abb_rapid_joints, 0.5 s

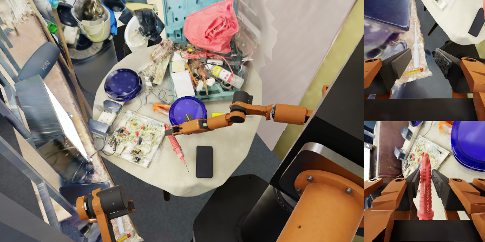R joints 105 -99 -110 -65 -7 36 65, 491 -33 105, 68 24 -69, -39 -68 -62, 24. L joints -95 -70 119 -116 -28 98 -3, 409 329 204, 9 -22 -97, -58 -80 13, 47. Camera 97 430 1202, 31 -42 -86, -81 -59 0
T_ROB_R: MoveAbsJ [104.7,-99.0,-110.5,-65.0,-7.0,36.0,64.6], vmax, fine, tool0;
T_ROB_R: g_MoveTo 24.1;
T_ROB_L: MoveAbsJ [-95.5,-70.1,119.1,-115.6,-28.1,97.5,-2.9], vmax, fine, tool0;
T_ROB_L: g_MoveTo 47.0;

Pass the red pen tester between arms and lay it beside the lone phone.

T_ROB_R: MoveAbsJ [103.6,-99.4,-110.3,-65.2,-7.6,34.8,66.2], vmax, fine, tool0;
T_ROB_R: g_MoveTo 10.1;
T_ROB_L: MoveAbsJ [-95.3,-70.8,118.9,-114.5,-28.8,96.4,-2.5], vmax, fine, tool0;
T_ROB_L: g_MoveTo 49.4;
